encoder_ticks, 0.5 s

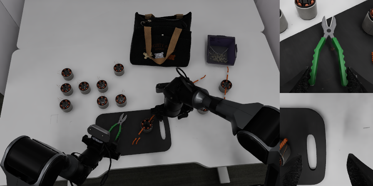R joints 36 116 -79 -2 58 38, 295 -65 68, -2 0 -100, 2 -100 0, 62. L joints -32 101 -8 0 -48 1, 241 158 37, 61 -39 -68, -54 -84 0, 48. Camera -3 56 897, 44 -2 -90, -7 -100 -1
2458,3369,1154,2029,2706,2486,62,1685,3192,1956,2051,1500,2061,48

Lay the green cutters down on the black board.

2424,3339,1175,2018,2700,2359,63,1690,3261,1969,2053,1416,2064,46
